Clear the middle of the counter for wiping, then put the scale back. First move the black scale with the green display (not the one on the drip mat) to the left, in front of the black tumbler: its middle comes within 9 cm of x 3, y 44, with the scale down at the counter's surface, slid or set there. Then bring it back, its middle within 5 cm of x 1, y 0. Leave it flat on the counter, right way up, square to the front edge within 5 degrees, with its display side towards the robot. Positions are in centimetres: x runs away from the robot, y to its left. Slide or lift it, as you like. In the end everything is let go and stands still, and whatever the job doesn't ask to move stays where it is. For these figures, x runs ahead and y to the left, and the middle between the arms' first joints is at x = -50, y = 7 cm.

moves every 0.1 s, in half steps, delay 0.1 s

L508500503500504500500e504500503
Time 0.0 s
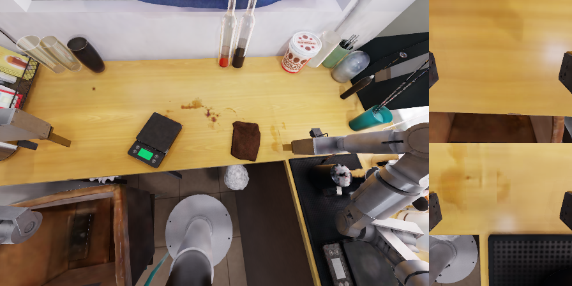C571 R586631290496597526599501511094e608615227 L369628285498600498599502513094e370601231

L527502511500518498500e509498506
L555506520498536498500e520496512
L583506525499550496500e531494518
L609506529501562494500e541492521
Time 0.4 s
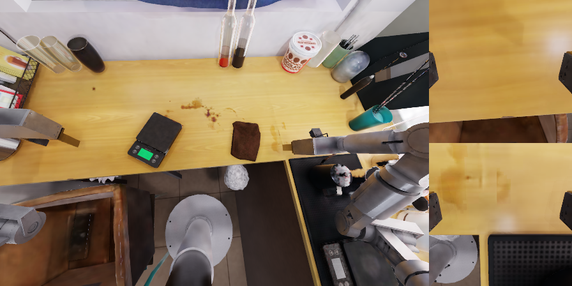C571 R586631290496597526599501511094e608615227 L378629288499600497600501494094e374600233

L631506529501574494500e550488527
L646504526501582494500e558482530
L657502518501588496500e562478531
L665500509501592496500e566476530
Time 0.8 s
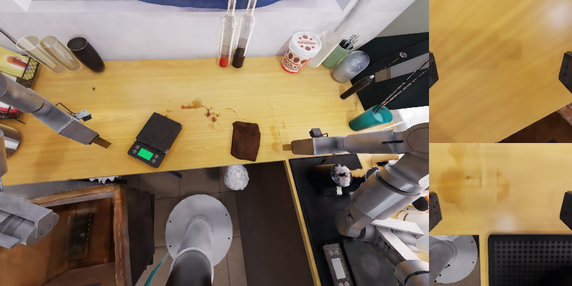C571 R586631290496597526599501511094e608615227 L403630294501600497585497447094e383598238

L665496499503592496500e568474528
L656494489503590496500e567472524
L647494481502586498500e565472522
L636492475504580499500e564470517
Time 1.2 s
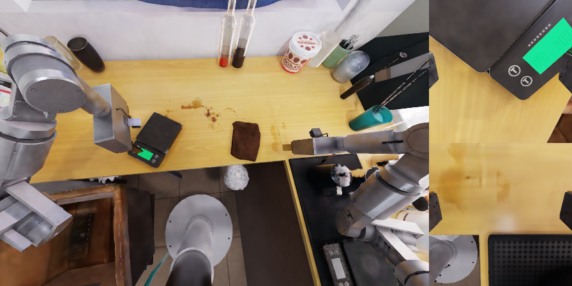C571 R586631290496597526599501511094e608615227 L442630293502600497522497403094e399591244

L619492472504574501500e556472514
L600494473504564501500e551474511
L575496477504550501500e539480507
L554498479502536502500e530484505
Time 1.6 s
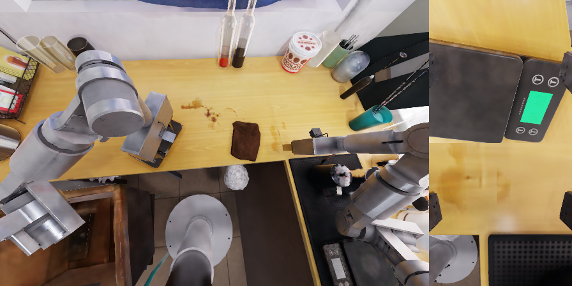C571 R586631290496597526599501511094e608615227 L466629288501600500470500405094e411586247

L528498489500520502500e516490503
L511498496500508500500e504496501
hold
hold
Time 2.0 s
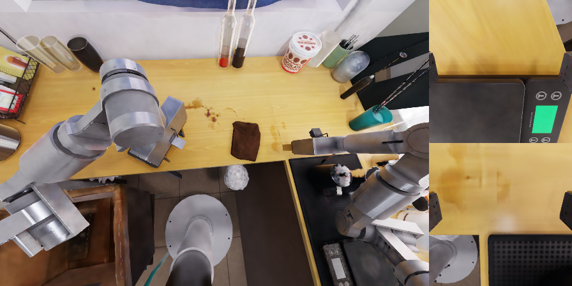C571 R586631290496597526599501511094e608615227 L472628286500600500458500409094e415584248

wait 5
L497512504
L497522508
L494526509
L494526509
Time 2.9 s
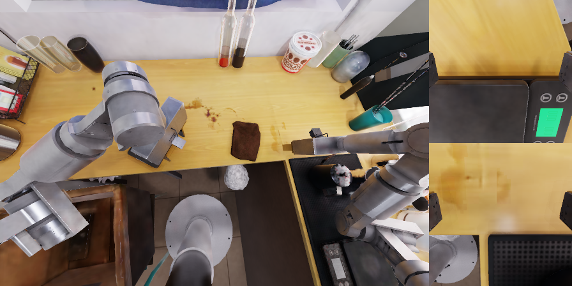C571 R586631290496597526599501511094e608615227 L472630287500600500458500409094e414584248

L494526509
L497528506
L498528502
L498528502
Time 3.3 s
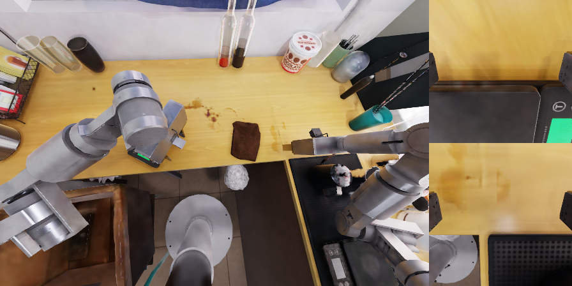C571 R586631290496597526599501511094e608615227 L471636288500600500458500409094e412586247

L491524505
L483520507
L478510512500496500500
L477502514500494500500
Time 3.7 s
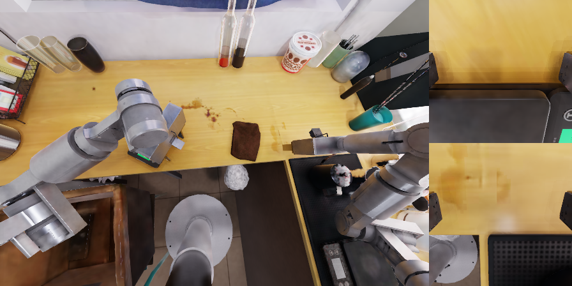C571 R586631290496597526599501511094e608615227 L468641289500600500458500409094e410588246

L477500514502494500500
L475500516502490502500
L475500518500488500500
L475500518500488500500
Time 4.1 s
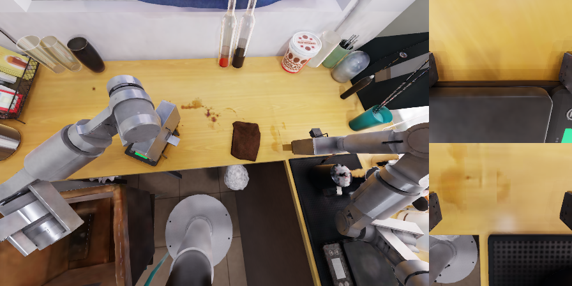C571 R586631290496597526599501511094e608615227 L465641292501600501462501408094e407588247

L475500518500488500500
L475500516500490500500
L473500516500488502500
L475500516500488502500
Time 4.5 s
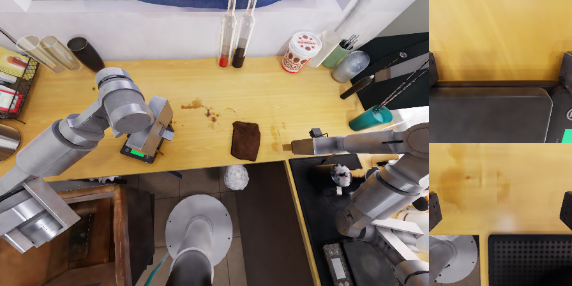C571 R586631290496597526599501511094e608615227 L460641295501600500469501405094e404588247

L475500516500488500500e478492508
L475500514500488500500e474494510
L473500514500488500500
L473500514500490500500
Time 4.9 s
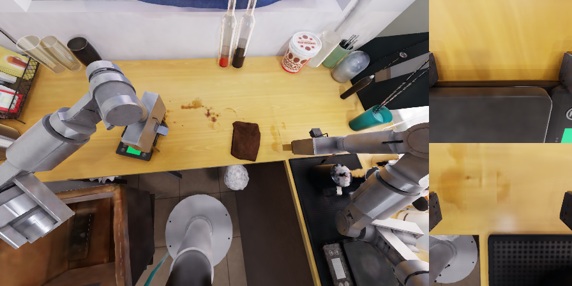C571 R586631290496597526599501511094e608615227 L455641298501600500478500403094e401587249

L473500514500488500500
L474500512500488500500
L472502509500490500500
L470502509500490502500
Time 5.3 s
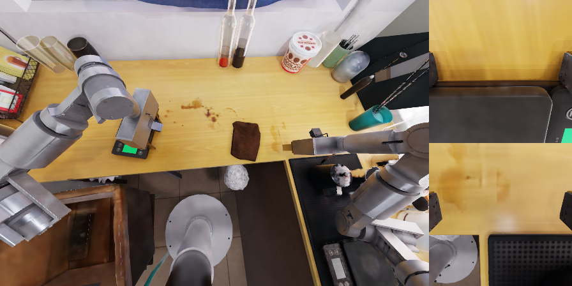C571 R586631290496597526599501511094e608615227 L449641301501600500486500401094e397587249

L470500509500490502500e472494507
L472500509500490500500e470492507
L470500511500490500500
L470500507500492500500
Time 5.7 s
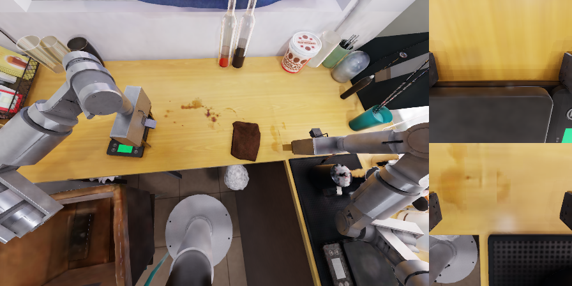C571 R586631290496597526599501511094e608615227 L443641303501600500494500400094e392586250

L471500505500492500500
L469500505500492502500
L471500505500492502500
L471500505500492500500
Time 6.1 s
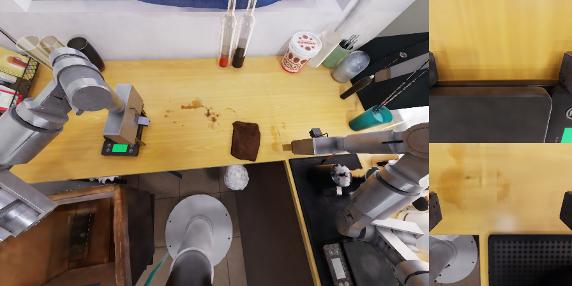C571 R586631290496597526599501511094e608615227 L437641304500600500499500400094e389586249

L471500505500494500500e471498501
L471502503500494500500e471496501
L469500501
L469500501500496500500
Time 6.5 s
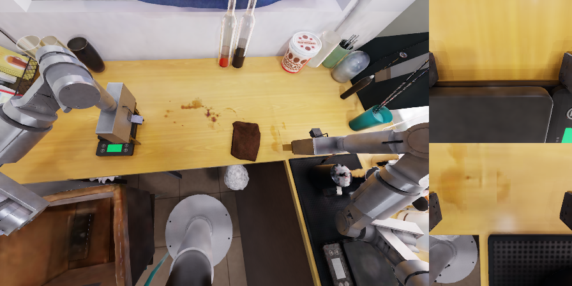C571 R586631290496597526599501511094e608615227 L432641305501600500504500400094e384586249

L471500501500496500500
L469500501500494502500
L469500501
L469500501500496500500
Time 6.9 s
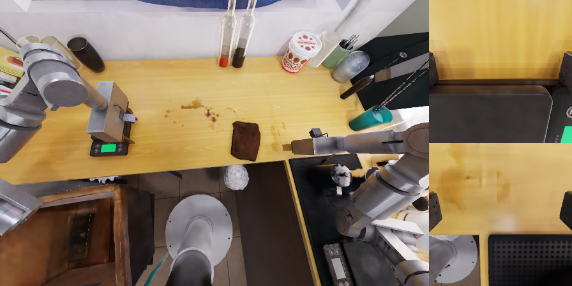C571 R586631290496597526599501511094e608615227 L426641306501600501506501400094e380586249

L470502499
L470502499
L470500499500498500500
L470500499
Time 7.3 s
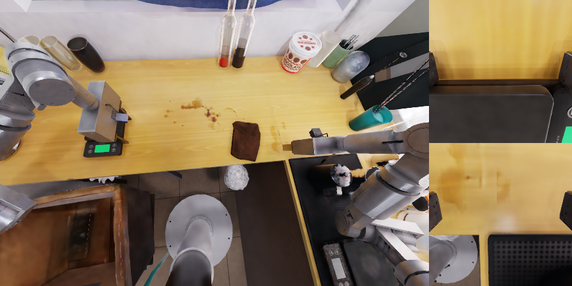C571 R586631290496597526599501511094e608615227 L420641306501600501509501400094e375587247

L470500497500498502500
L470500497
L470502497500498500500
L470502497
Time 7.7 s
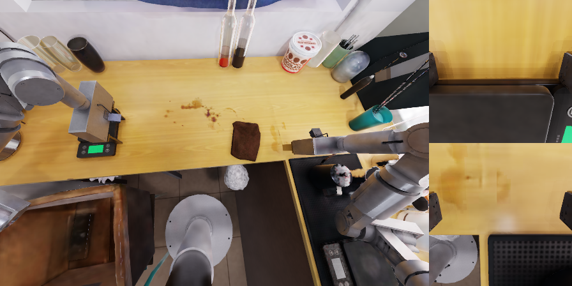C571 R586631290496597526599501511094e608615227 L414641305500600501510501400094e371587246

L476500498
L480500498
L498492500
L512484502
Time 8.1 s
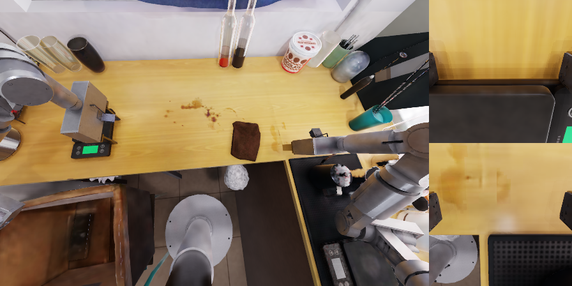C571 R586631290496597526599501511094e608615227 L410641305501600501510501401094e368588245

L508476501
L504472501
L502472500
L502472500
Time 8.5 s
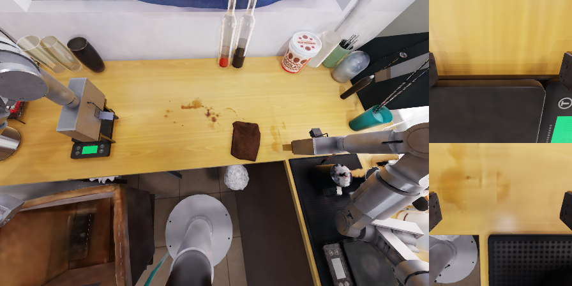C571 R586631290496597526599501511094e608615227 L410637305500600500511500401094e369586247

L502470500
L502472500
L502484502
L500496502
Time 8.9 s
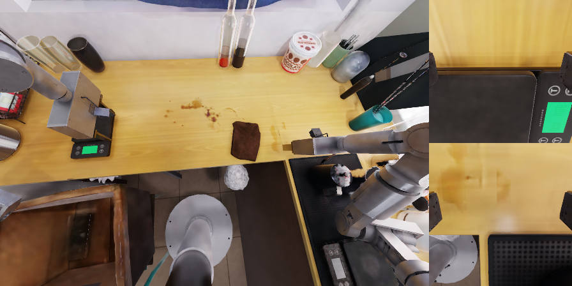C571 R586631290496597526599501511094e608615227 L410631305500600500511500401094e369584248

hold
hold
L476504498e483502493
L410510492498498500500e435504474
L340510486e388500454
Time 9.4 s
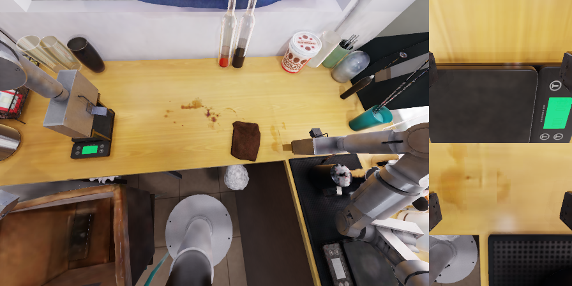C571 R586631290496597526599501511094e608615227 L409630305500600500510500401094e368583248

L307506476e367494438
L322496473e379488438
L380492479e421488456
L451496491e469496480
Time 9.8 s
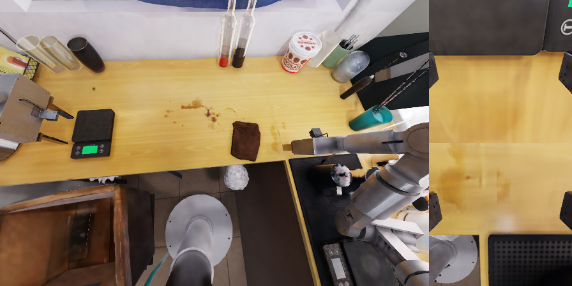C571 R586631290496597526599501511094e608615227 L373631301500600499511499401094e344582237

L492500499
hold
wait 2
L500512500502502500500
L502524500
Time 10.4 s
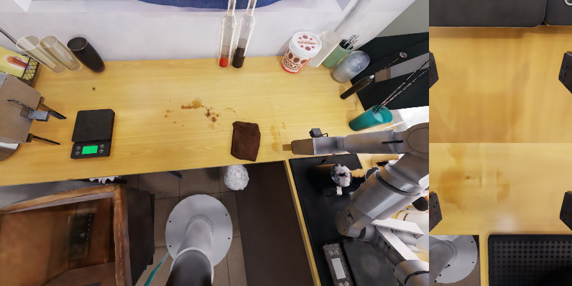C571 R586631290496597526599501511094e608615227 L367631300500600499512499401094e340582235

L502528498
L502528498
L502530500
L500528500
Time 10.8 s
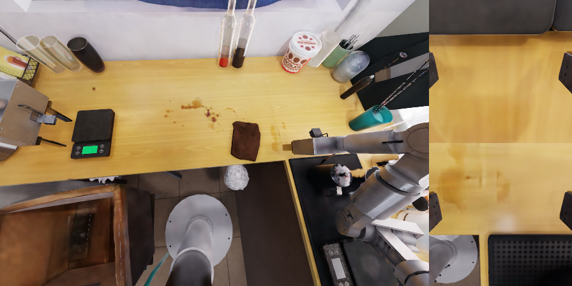C571 R586631290496597526599501511094e608615227 L368636300500600500511500401094e340584233

L510520500
L520516502
L526510503
L528504503502502500500
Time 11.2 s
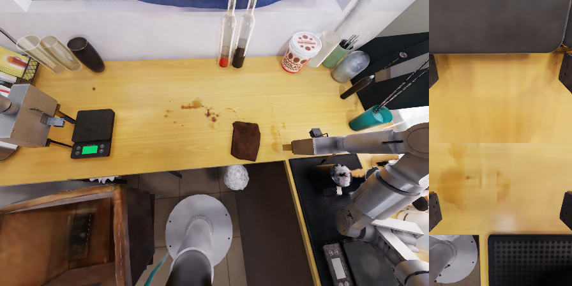C571 R586631290496597526599501511094e608615227 L371641300500600500511500401094e342586233

L528500505
L528500503
L530500503500502500500
L530500505
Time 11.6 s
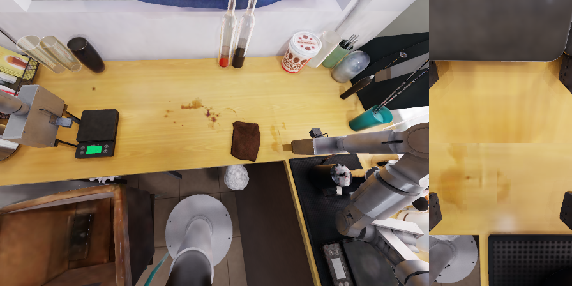C571 R586631290496597526599501511094e608615227 L376641301499600501510501401094e346587234

L530500503500504500500
L528500503
L528500505
L530500503
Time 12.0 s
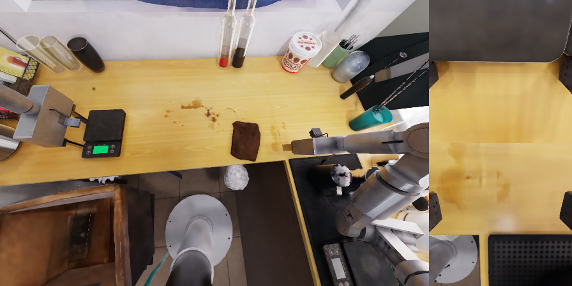C571 R586631290496597526599501511094e608615227 L381642301499600501508501400094e349588236

L530500503500502500500
L528500503
L530498503500504500500
L530500503
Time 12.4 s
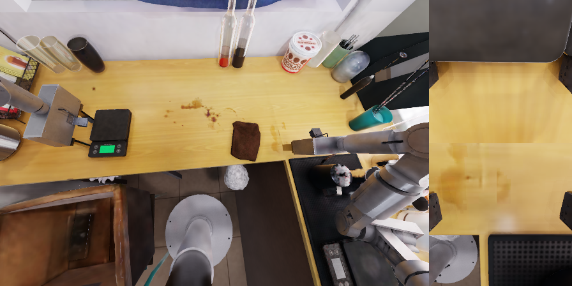C571 R586631290496597526599501511094e608615227 L388642302499600501507501400094e353588238

L530500505
L528500505
L530500503500502500500
L530500501
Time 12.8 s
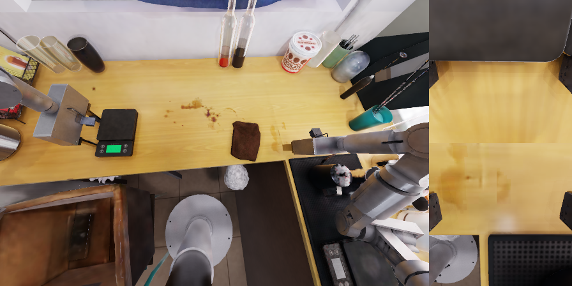C571 R586631290496597526599501511094e608615227 L394641303499600501506501400094e357588240

L530500501500504498500
L528500503
L530500503
L532500502
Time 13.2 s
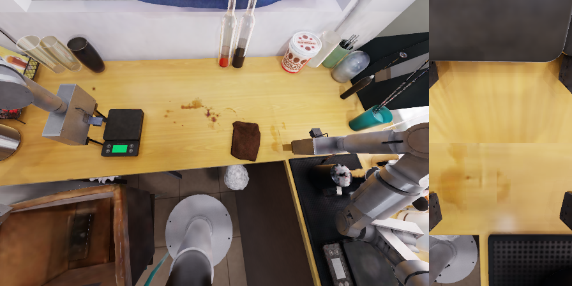C571 R586631290496597526599501511094e608615227 L400642303500600501504501400094e361589241

L530500501500502500500
L528500503
L528500503
L528498501
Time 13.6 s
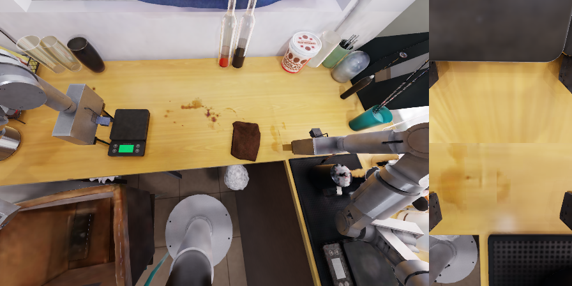C571 R586631290496597526599501511094e608615227 L405642303499600501503501400094e365589243

L528500501500502500500
L530500501
L530500501
L528500501
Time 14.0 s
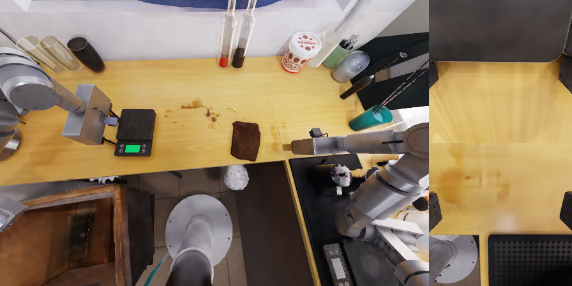C571 R586631290496597526599501511094e608615227 L412642304499600501503501400094e370589245

L530500501
L528500501
L530500501
L528500501
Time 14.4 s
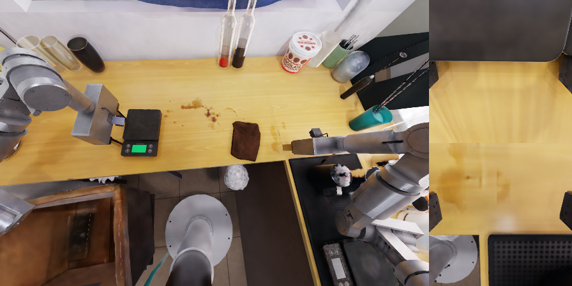C571 R586631290496597526599501511094e608615227 L418642304499600501502501400094e374589246

L530498501
L530500501
L531500499
L531500499
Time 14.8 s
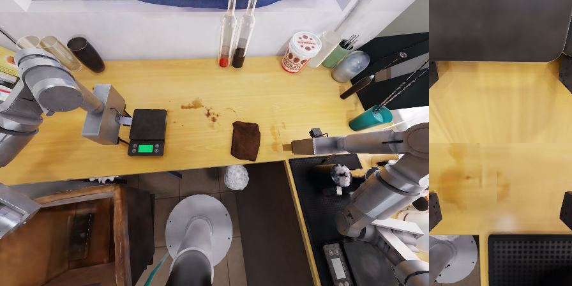C571 R586631290496597526599501511094e608615227 L424642304499600501503501400094e379588247

L530500501
L528500501
L529498499
L530498501
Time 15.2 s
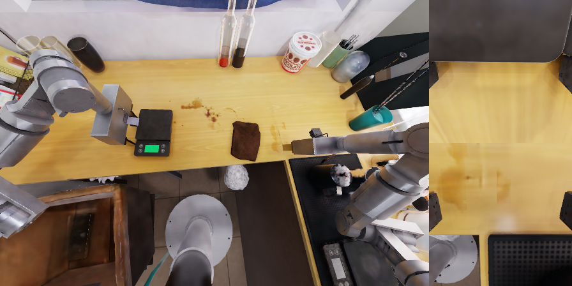C571 R586631290496597526599501511094e608615227 L429642304499600501502501400094e383588248

L532500502
L531500499
L529500499500498500500
L531500499
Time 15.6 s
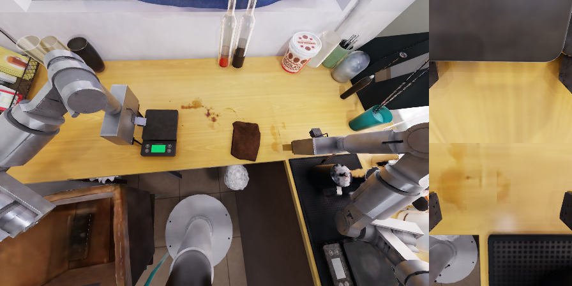C571 R586631290496597526599501511094e608615227 L435641304499600501503501400094e388587249

L528500501
L528500501
L530500501500498500500
L531500499e513488508
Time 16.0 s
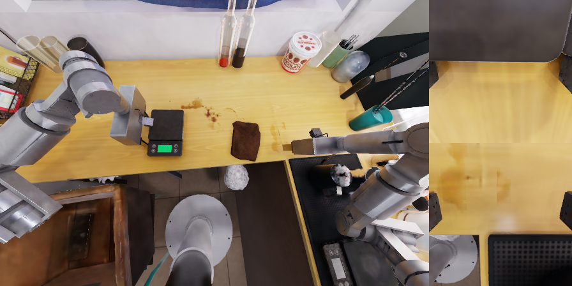C571 R586631290496597526599501511094e608615227 L441642304499600501504501400094e392586249

L531498499e511488508
L528498501500498498500
L528500501
L531500499
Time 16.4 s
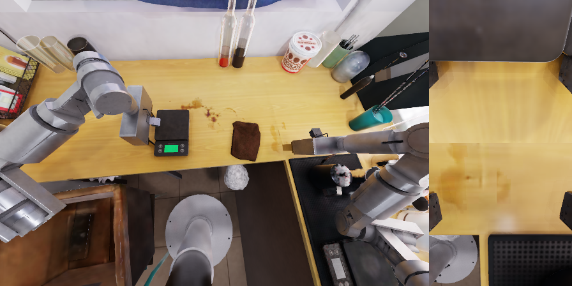C571 R586631290496597526599501511094e608615227 L447642304499600501505501400094e396584251

L531500499500498500500
L528500501
L530498501
L530498501500498500500
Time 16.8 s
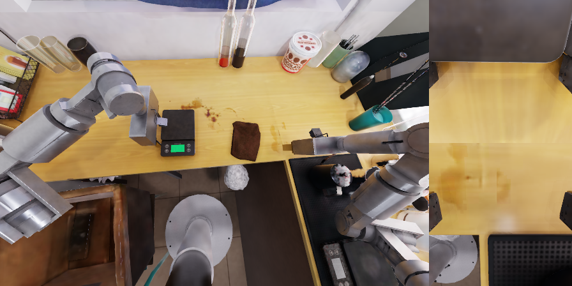C571 R586631290496597526599501511094e608615227 L453642304499600501507501400094e401583251

L530500501
L528500501
L532498502500498498500
L532498502e515484509
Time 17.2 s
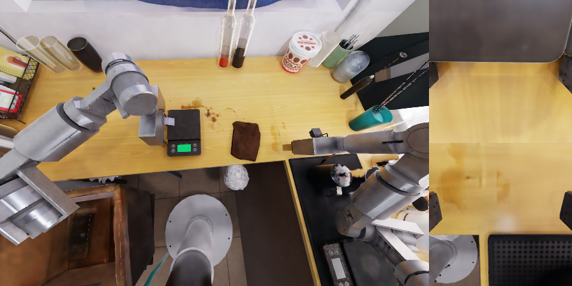C571 R586631290496597526599501511094e608615227 L459642304499600501508501400094e406581252

L530500501e517482509
L528500503500498500500
L530498503
L530498501
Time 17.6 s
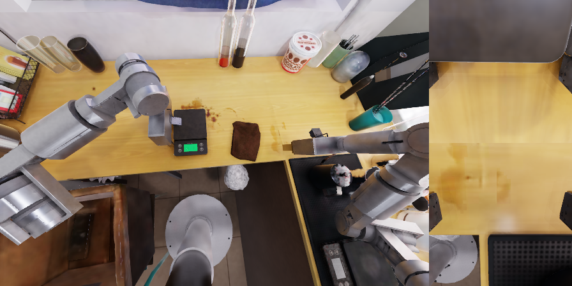C571 R586631290496597526599501511094e608615227 L465642304499600500509500400094e410578253

L530498501
L528500503
L526500503
L508490499
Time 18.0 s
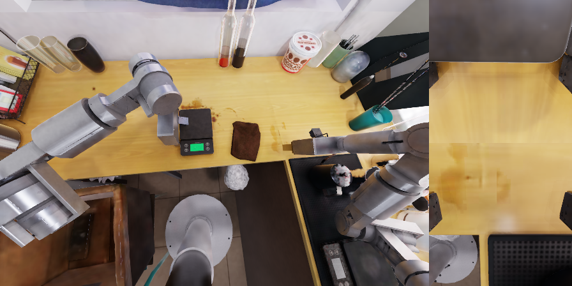C571 R586631290496597526599501511094e608615227 L470642305499600500510500401094e415576253

L490482498
L488476500
L492474501
L494472501
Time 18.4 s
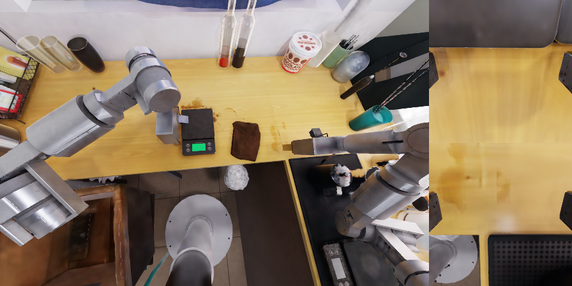C571 R586631290496597526599501511094e608615227 L471638305500600501509501400094e414575254

L496472499e488484512
L496472499e487482514
L494472501
L494472501
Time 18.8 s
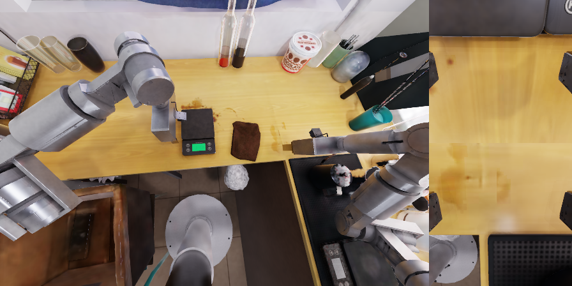C571 R586631290496597526599501511094e608615227 L470632305500600501509501400094e413572256

L494472499
L496474499
L496476499
L496486501
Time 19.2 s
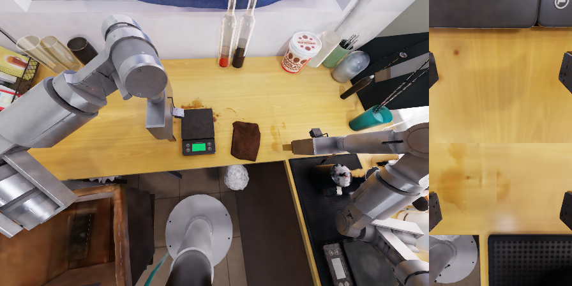C571 R586631290496597526599501511094e608615227 L469627304500600501509501400094e412570257

L498496500
hold
hold
hold
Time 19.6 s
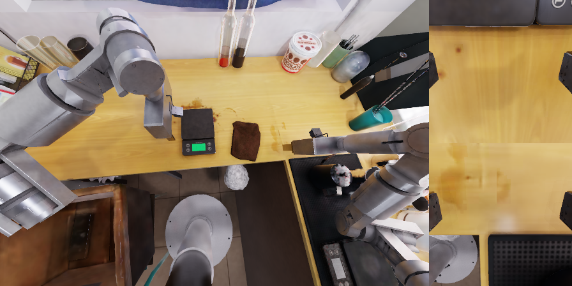C571 R586631290496597526599501511094e608615227 L468625304500600501509501400094e412570257

hold
hold
hold
hold
